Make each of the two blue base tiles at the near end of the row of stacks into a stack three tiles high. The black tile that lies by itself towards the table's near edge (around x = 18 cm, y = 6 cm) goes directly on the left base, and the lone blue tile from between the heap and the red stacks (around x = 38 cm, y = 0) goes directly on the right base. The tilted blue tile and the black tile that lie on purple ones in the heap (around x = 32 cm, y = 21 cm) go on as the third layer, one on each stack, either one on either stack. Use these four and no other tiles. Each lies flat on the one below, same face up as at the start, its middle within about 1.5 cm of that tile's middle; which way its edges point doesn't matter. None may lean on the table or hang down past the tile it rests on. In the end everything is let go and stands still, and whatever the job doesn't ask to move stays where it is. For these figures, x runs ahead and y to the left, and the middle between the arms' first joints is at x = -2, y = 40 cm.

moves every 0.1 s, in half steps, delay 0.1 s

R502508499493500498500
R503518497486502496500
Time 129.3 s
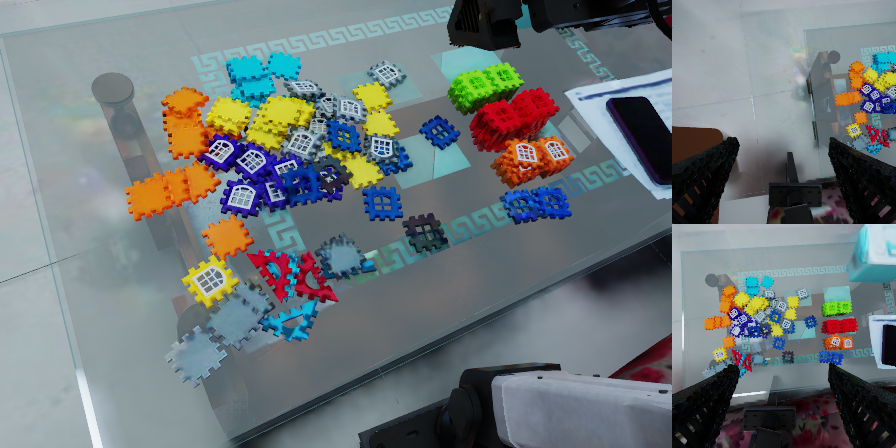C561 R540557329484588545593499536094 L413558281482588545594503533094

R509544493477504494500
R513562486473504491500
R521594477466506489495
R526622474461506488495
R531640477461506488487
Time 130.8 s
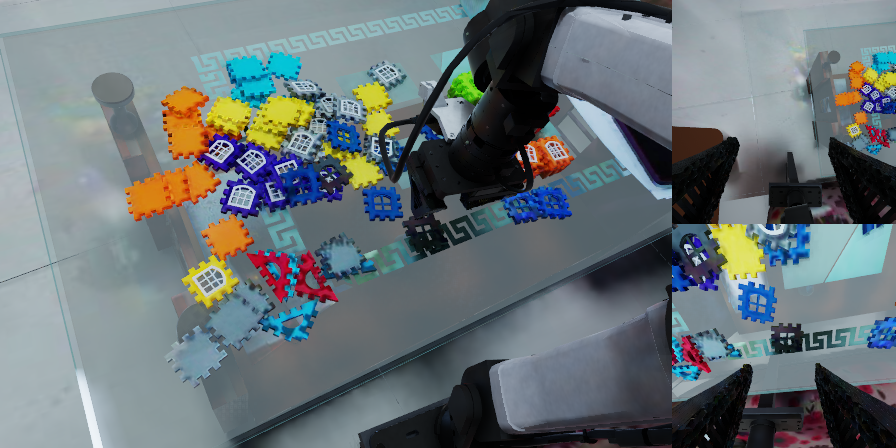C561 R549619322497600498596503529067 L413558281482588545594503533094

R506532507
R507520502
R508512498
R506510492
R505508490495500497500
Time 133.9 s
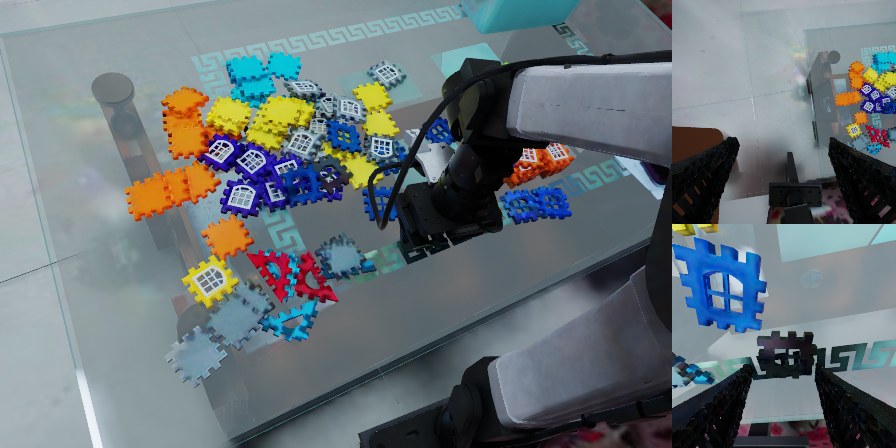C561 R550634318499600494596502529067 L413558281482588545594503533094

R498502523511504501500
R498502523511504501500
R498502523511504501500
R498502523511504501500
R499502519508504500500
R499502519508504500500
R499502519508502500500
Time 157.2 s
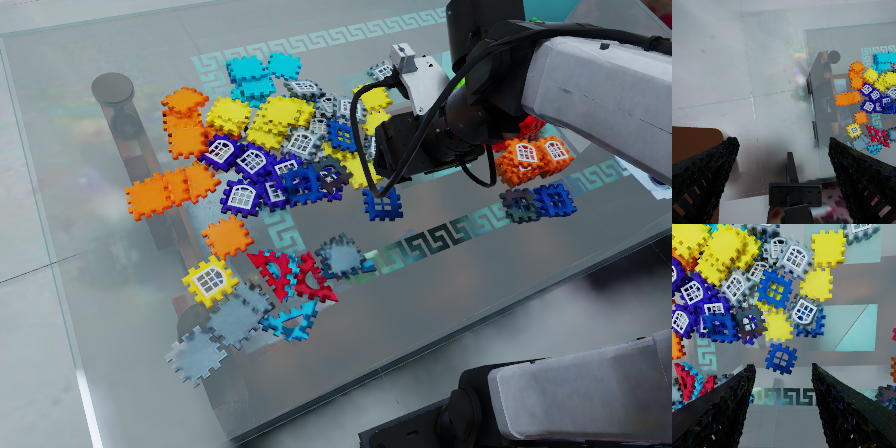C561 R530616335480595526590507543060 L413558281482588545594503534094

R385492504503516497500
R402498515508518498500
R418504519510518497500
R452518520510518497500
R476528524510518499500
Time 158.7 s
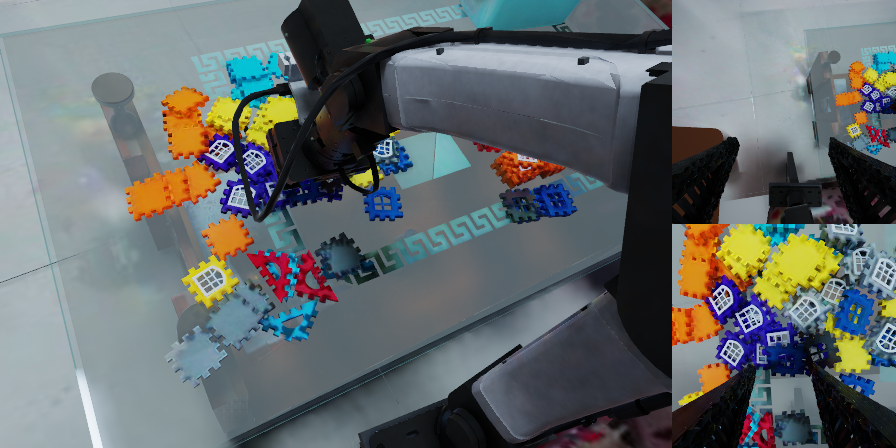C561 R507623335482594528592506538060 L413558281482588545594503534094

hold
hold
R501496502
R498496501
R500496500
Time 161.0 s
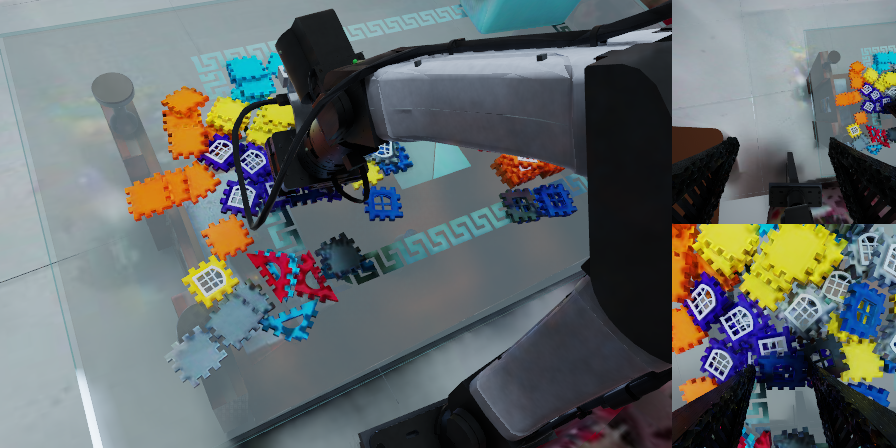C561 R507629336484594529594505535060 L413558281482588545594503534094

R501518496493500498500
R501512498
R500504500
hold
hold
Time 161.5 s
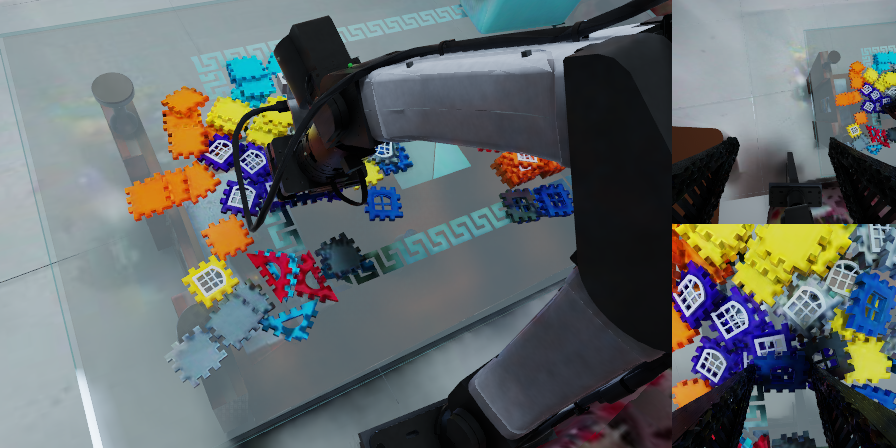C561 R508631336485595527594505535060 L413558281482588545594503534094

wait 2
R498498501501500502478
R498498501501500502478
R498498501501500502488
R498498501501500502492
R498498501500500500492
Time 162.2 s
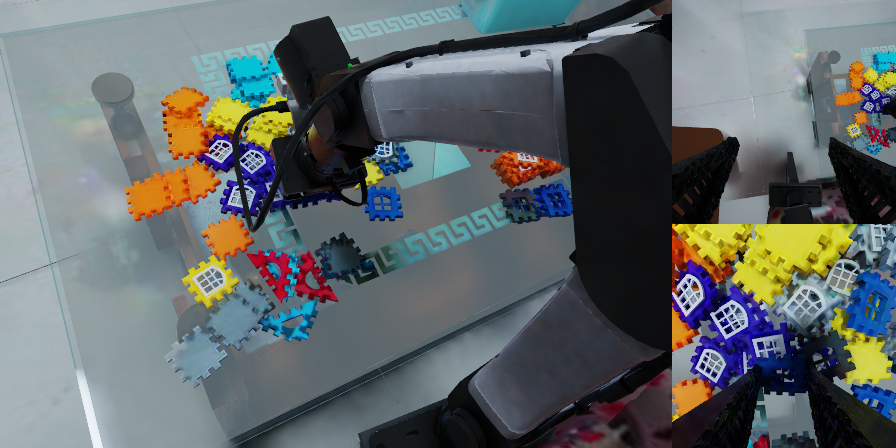C561 R508631336485595527594505535047 L413558281482588545594503534094

R498498501500500500492
R498490499
R499480498
R505452495
R508426491
R547414489496502499490
R585416484493504498490
R632444483486506494490
R653468475480502489490
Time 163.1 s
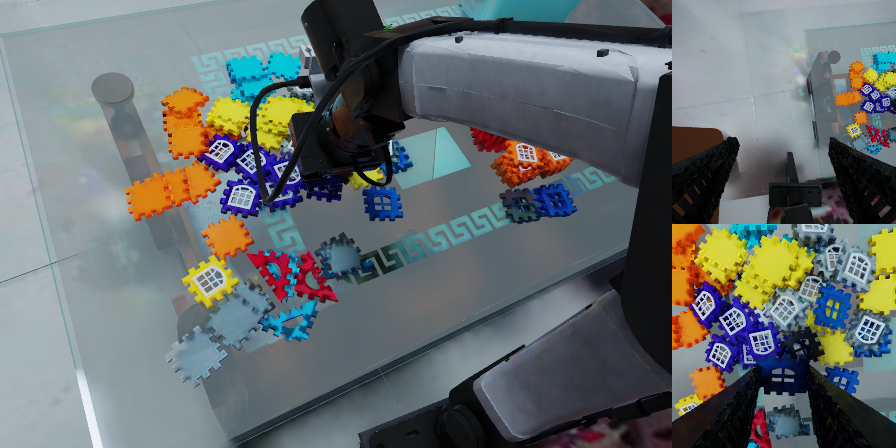C561 R518620337486595526596506528047 L413558281482588545594503534094

R654484472476498488490
R652488471474494489490
R647484475474492491490
R644484480474490491490
R643494478473490491490
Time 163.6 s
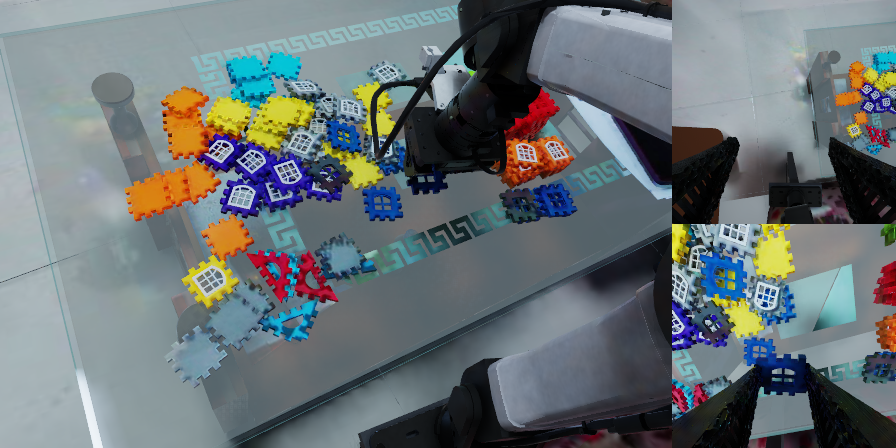C561 R552618338495599516598502517047 L413558281482588545594503534094

R642504474469488492490
R635508472471488494490
R630508475475488493490
R600520478479486493490
R576534482484484494490
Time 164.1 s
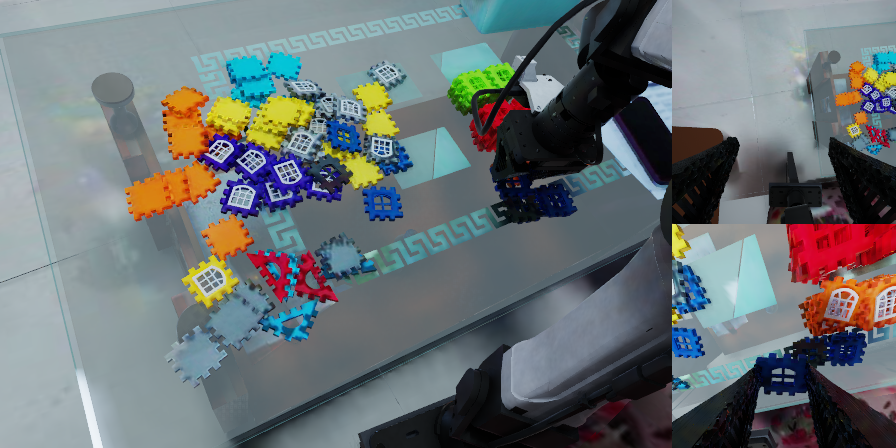C561 R581620338497600505599502514047 L413558281482588545594503534094

R543544483486484496490
R523546493491486496490
R515538500495490495490
R510536497496492495490
R504532493495494495490
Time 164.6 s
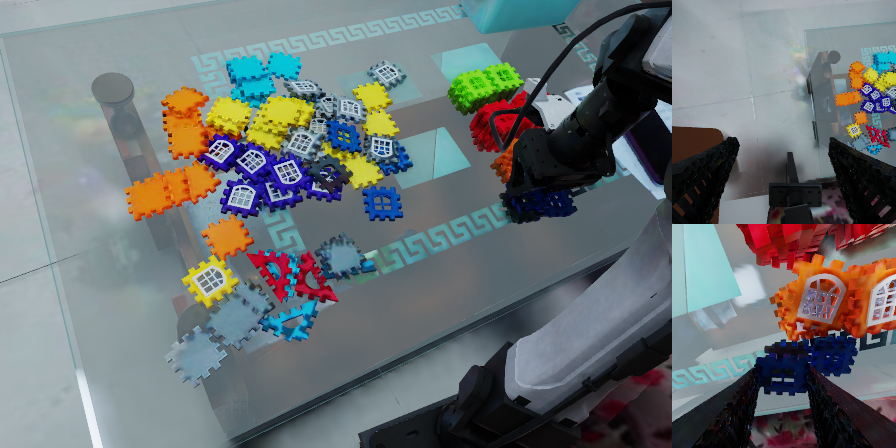C561 R586628338497600502598503518047 L413558281482588545594503534094

R502530487495494497490
R501524483493494498490
R501518481491496498490
R501514481491494498490
R500514479491496498490
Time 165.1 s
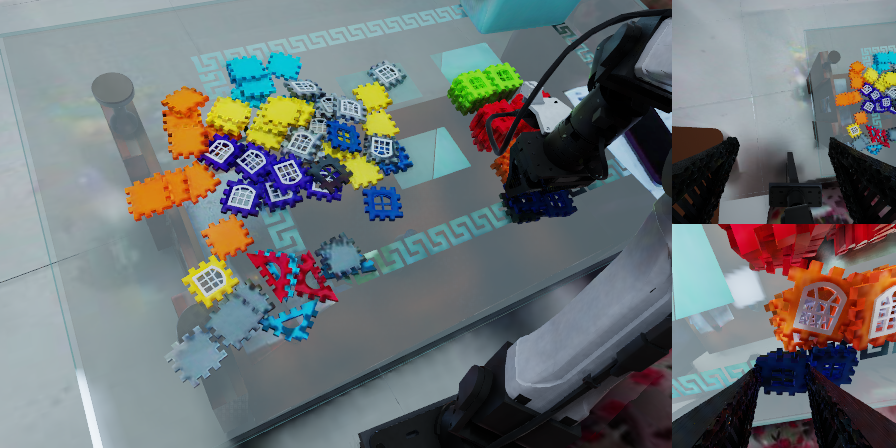C561 R586630339498600503598502518047 L413558281482588545594503534094

R501512481491496498490
R499512482491496496490
R499512482491496498490
R499508484493496498490
R501504487
R500500494
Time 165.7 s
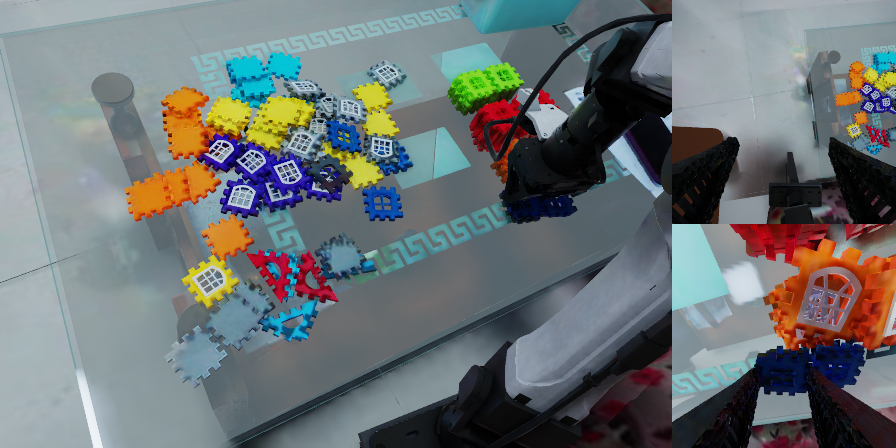C561 R586631337499600499598502520047 L413558281482588545594503534094

hold
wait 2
R498500499
hold
R498500499500502500514
R498500499500502500509
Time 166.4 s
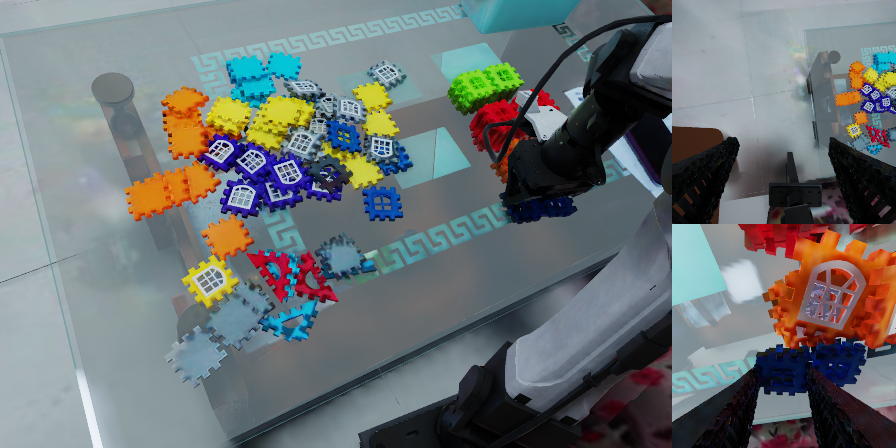C561 R587631337499600499598501520050 L413558281482588545594503534094

R499500498501502502505
hold
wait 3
R500490500
R500480500
R498450499
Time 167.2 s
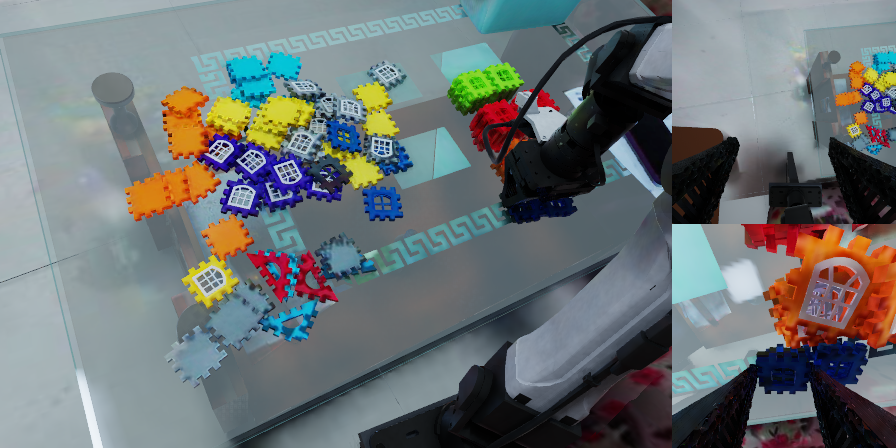C561 R586632336499600499598502520056 L413558281482588545594503534094

R496420499
R459408503504492499500
R423404506507484496500
R375428507506474498500
R348452508502468499500
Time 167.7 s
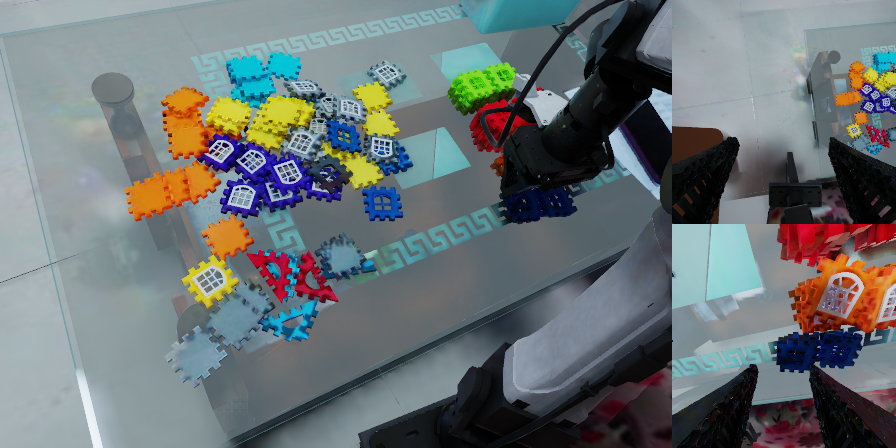C561 R576621337499600499596501529056 L413558281482588545594503534094

R343474505500466500507
R344484501498468501507
R349482504500470500505
R351480509502470499500
R359482517502474499500
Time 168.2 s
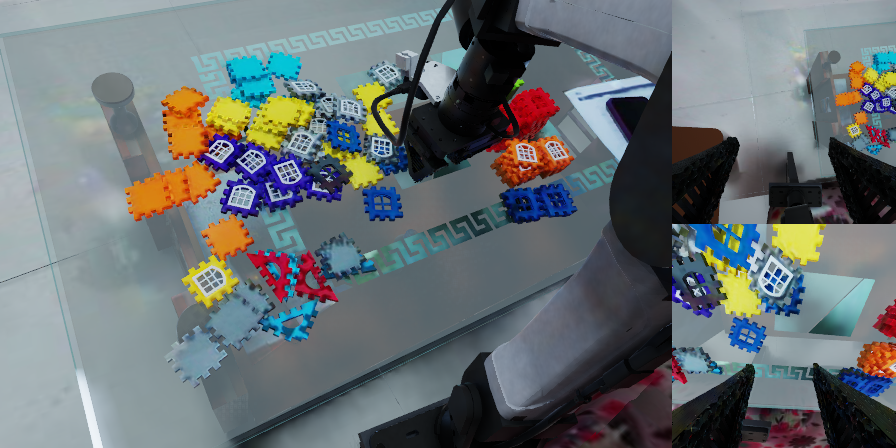C561 R543619337500600497583502556063 L413558281482588545594503534094

R366486526502476501500
R386502522502486501500
R402510515500494500500
R435524512
R459534516
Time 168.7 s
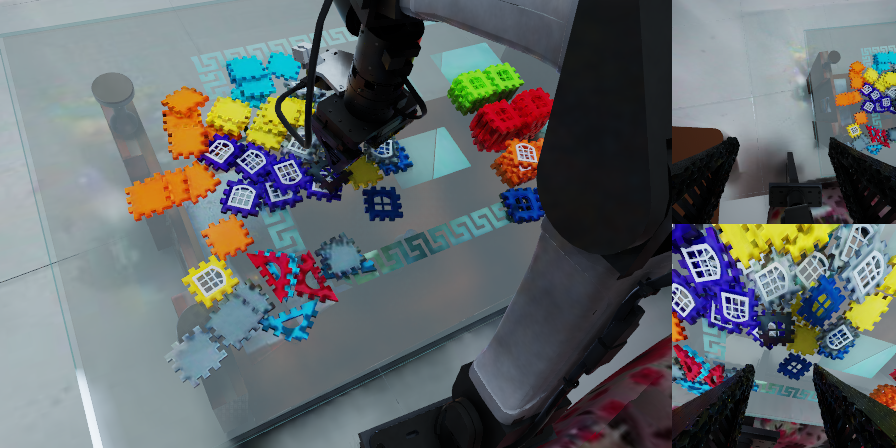C561 R520621339501600496574502568063 L413558281482588545594503534094

R478530519505506503500
R485526521507506504500
R488520516507504502500
R489514513
R489510513
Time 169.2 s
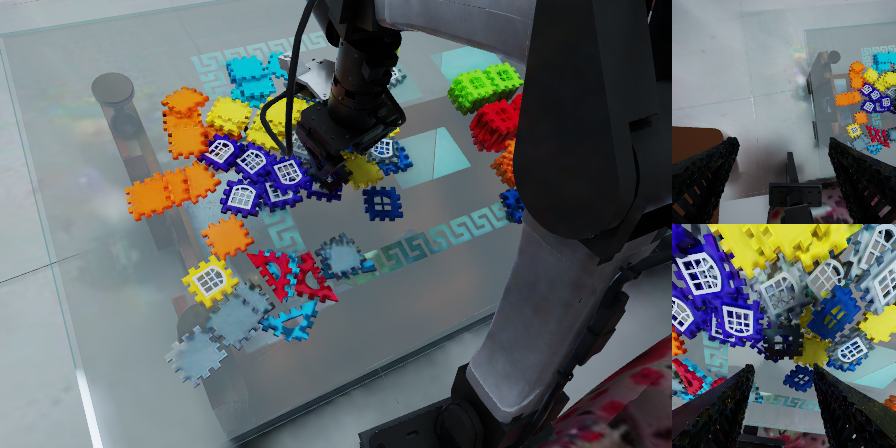C561 R519624340501600497575502566063 L413558281482588545594503534094

R489508512
R489508512
R488508510
R490506509
R494502508
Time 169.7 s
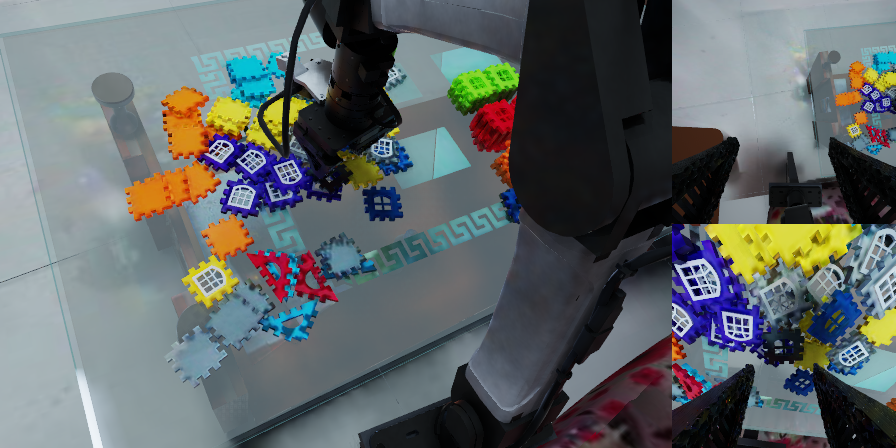C561 R518625340500600498575501566063 L413558281482588545594503534094

R498500507
R499498504
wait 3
R502506499500498500500
R502514499
R503526497500494500500
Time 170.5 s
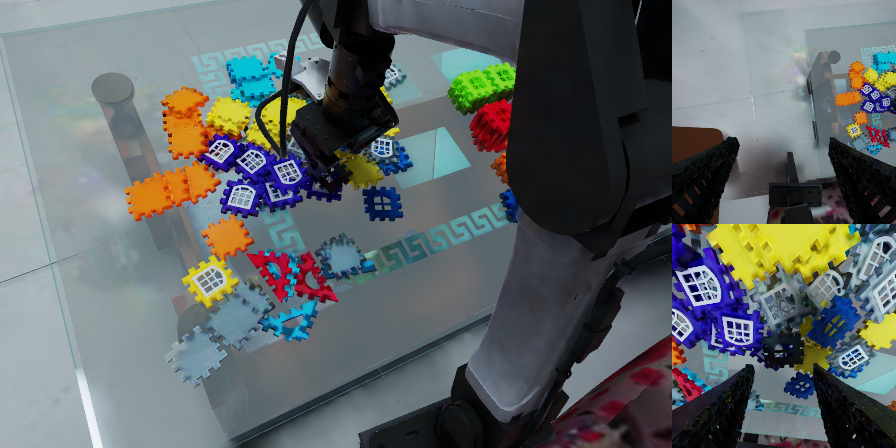C561 R517626341500600499576501565063 L413558281482588545594503534094

R507538494498494501500
R508540491498494501500
R507536494498494501500
R505526496501494502500
R506520498
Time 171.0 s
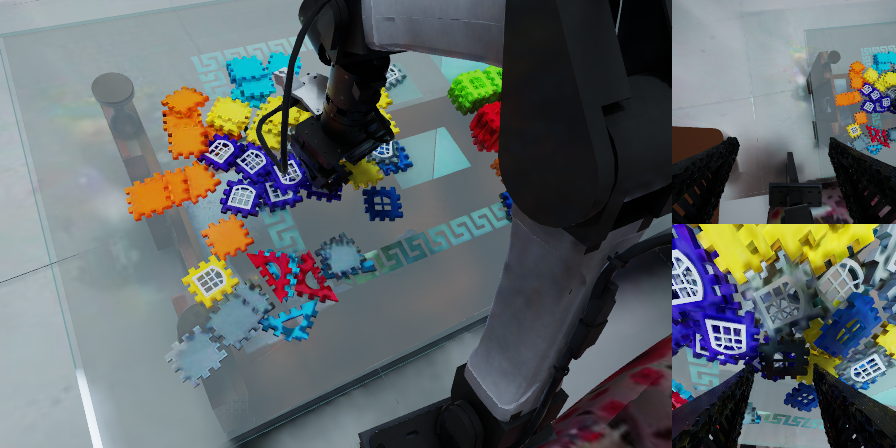C561 R518632340500600498575501566063 L413558281482588545594503534094

R506514498
R504508499
R503506497
R505506495
R505506495
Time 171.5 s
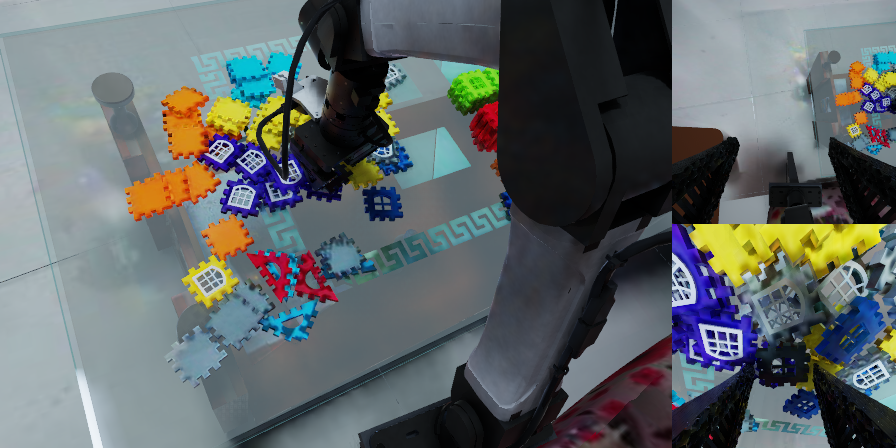C561 R518633341500600500575501566063 L413558281482588545594503534094

R507506494
R504506493
R505504495
hold
hold
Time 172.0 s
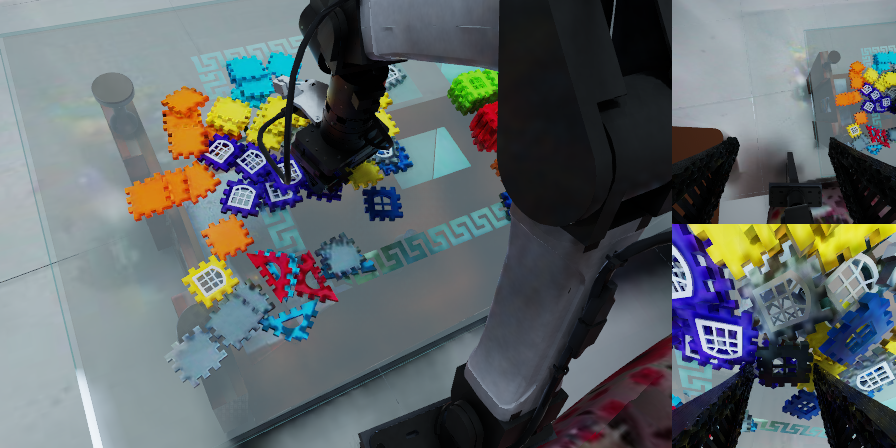C561 R518633340500600499573501568063 L413558281482588545594503534094

hold
hold
hold
hold
R500500500500500500475
R500500500500500500475
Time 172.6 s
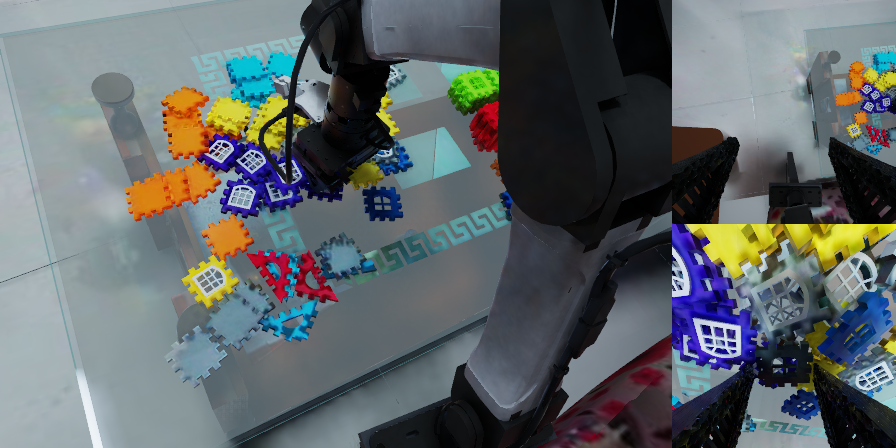C561 R518634340499600499573501568052 L413558281482588545594503534094

R500500500500500500487
R500500500499500498491
R500500500499500498491
R500500500499500498491
R500490500
R500478500
R502448499
R502418499500502500490
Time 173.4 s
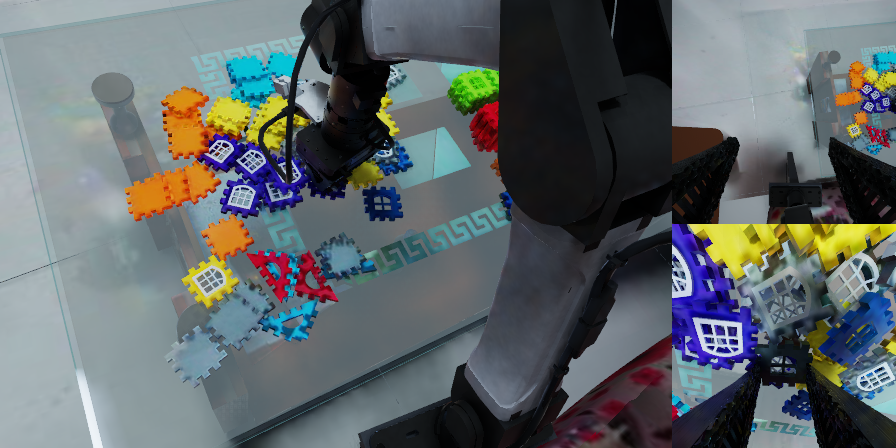C561 R518633339500600498573502568048 L413558281482588545594503534094

R542402501502510499490
R581396500504518501490
R628412490504526501490
R651434484502528499490
R658462471498528499490
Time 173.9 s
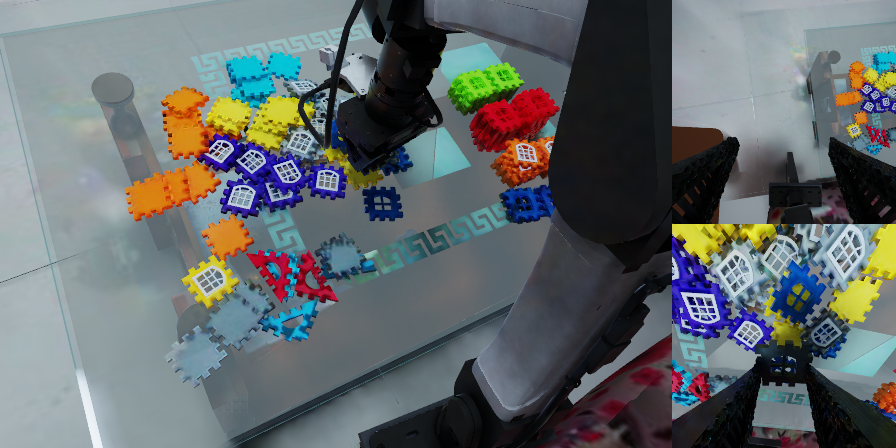C561 R536621342499600500583501556048 L413558281482588545594503534094

R655476468496526499490
R652480471498526499490
R651476475502526499490
R648474479502524499490
R648476480502524499490
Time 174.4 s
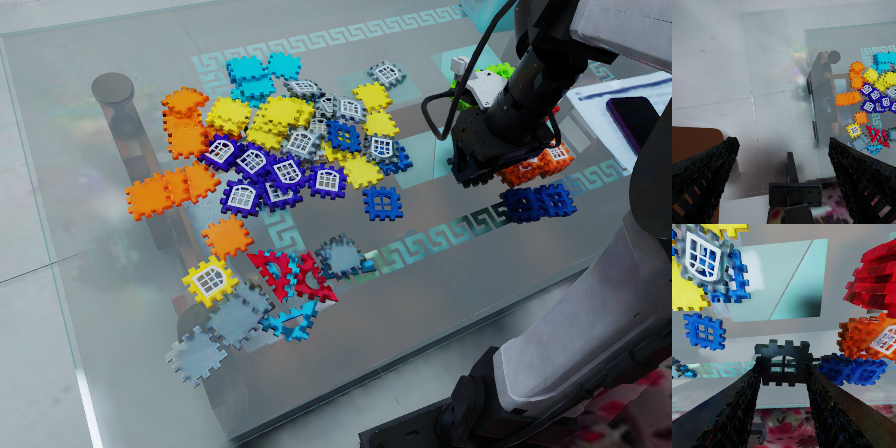C561 R570621338498600498595503532048 L413558281482588545594503534094

R642478488502518499490
R639482498502516499490
R613504503500506500490
R588518504
R550528508500494500490
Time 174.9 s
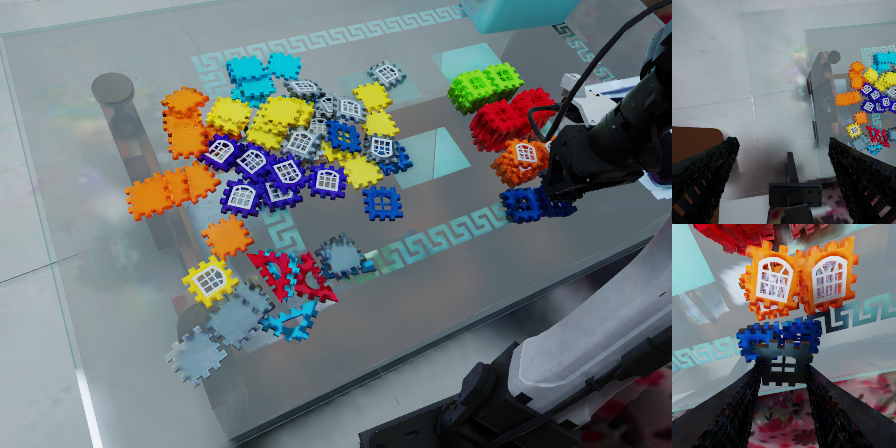C561 R598623335497600498599503517048 L413558281482588545594503534094

R526532519501492498490
R513526525505494495490
R511524524507496494490
R506520519505496496490
R502518514
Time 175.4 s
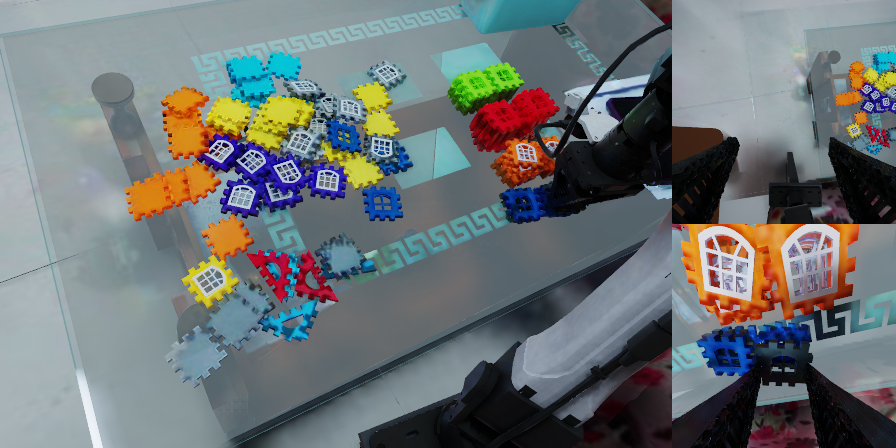C561 R602629336498600498598503518048 L413558281482588545594503534094

R499512511
R498506507
R498502507
R497502505
R497502505
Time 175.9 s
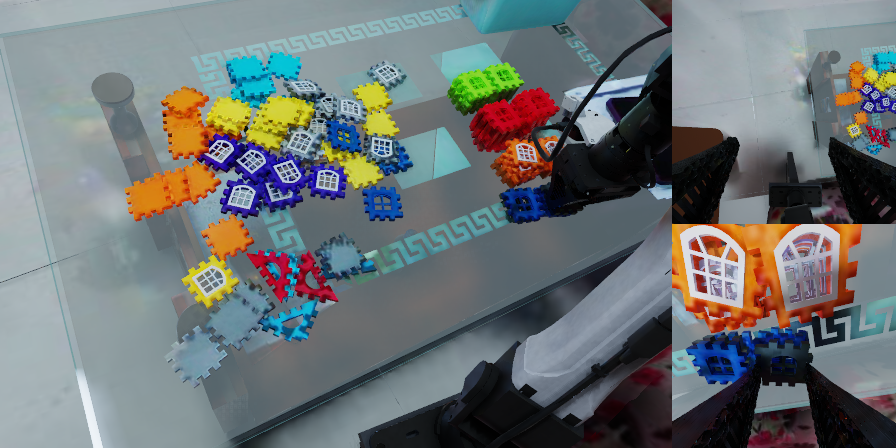C561 R602631337498600499598502519048 L413558281482588545594503534094

R497502505
R497500503
R497500503
R497500503
hold
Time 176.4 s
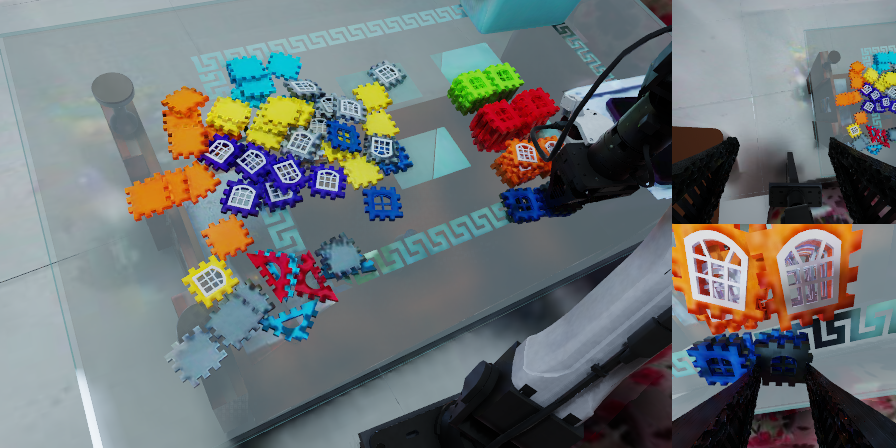C561 R602631337498600499598502520048 L413558281482588545594503534094

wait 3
R500502500
R500506500
R500506500500500500514
R499506498500500500508
R499504498500500500505
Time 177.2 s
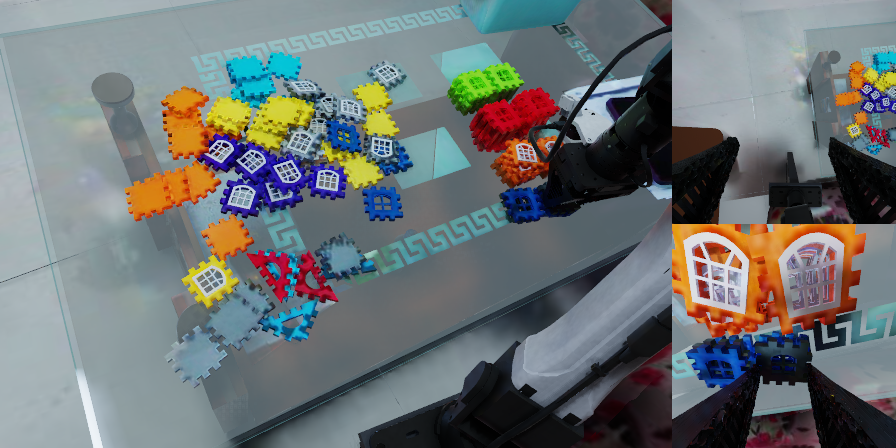C561 R602631338498600499598502520058 L413558281482588545594503534094

hold
hold
hold
hold
R500492500
R500484500
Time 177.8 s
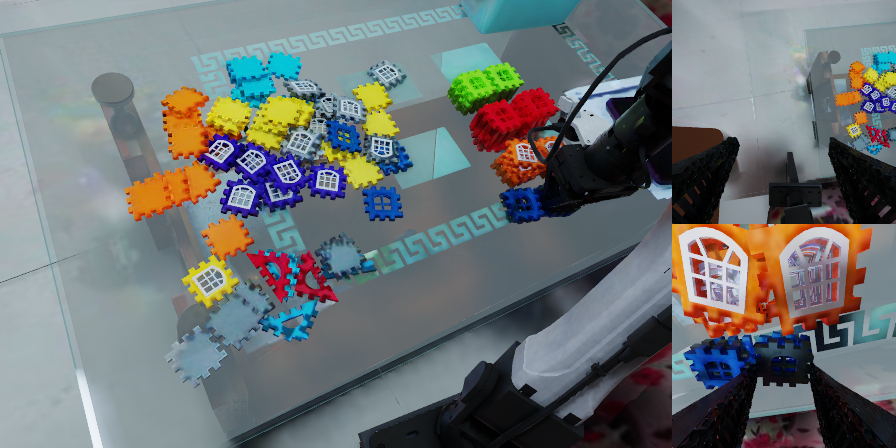C561 R602632337498600499598502520056 L413558281482588545594503534094

R500460500
R500438500
R498414501500500500517
R499396502501500498517
R489398497501500498516
R481402493501500498507
R479420491
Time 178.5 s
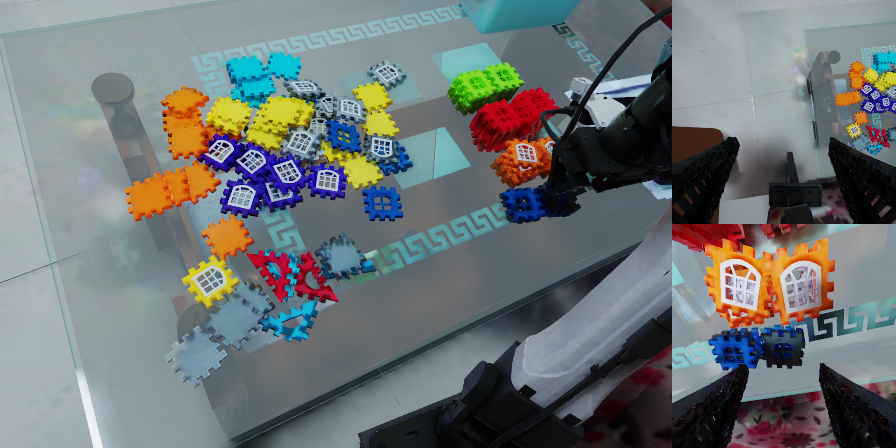C561 R601622338498600498598503521079 L413558281482588545594503534094

R481434493
R490446493
R495450495504506499500
R499452498505506496500
R500452500507506496500
